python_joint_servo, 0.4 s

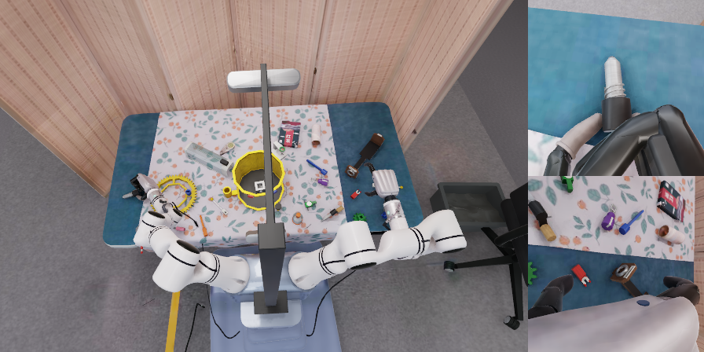R joints 6 -65 3 -90 -86 86 -5, 345 -414 182, 50 40 -77, 84 1 55, 102, tips -12 71 143, -18 159 148, -26 82 95, -39 82 75, -57 86 66. L joints -41 -103 -7 -39 18 55 90, 436 571 12, -10 55 -83, 99 16 -1, 27, tips 15 94 115, 38 125 140, 39 81 90, 54 82 79, 65 87 60. Camera -183 14 1245, 48 -2 -88, -6 -100 -2
right.servo_j([0.100, -1.140, 0.054, -1.569, -1.497, 1.497, -0.087])
right.gripper.move(0.102)
right.move_thumb(-0.012, 0.071, 0.143)
right.move_index(-0.018, 0.159, 0.148)
right.move_middle(-0.026, 0.082, 0.095)
right.move_ring(-0.039, 0.082, 0.075)
right.move_little(-0.057, 0.086, 0.066)
left.servo_j([-0.713, -1.799, -0.127, -0.675, 0.317, 0.968, 1.571])
left.gripper.move(0.027)
left.move_thumb(0.015, 0.094, 0.115)
left.move_index(0.038, 0.125, 0.140)
left.move_middle(0.039, 0.081, 0.090)
left.move_ring(0.054, 0.082, 0.079)
left.move_little(0.065, 0.087, 0.060)

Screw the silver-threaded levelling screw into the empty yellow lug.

left.servo_j([-0.715, -1.678, -0.141, -0.884, 0.287, 1.041, 1.627])
left.gripper.move(0.017)
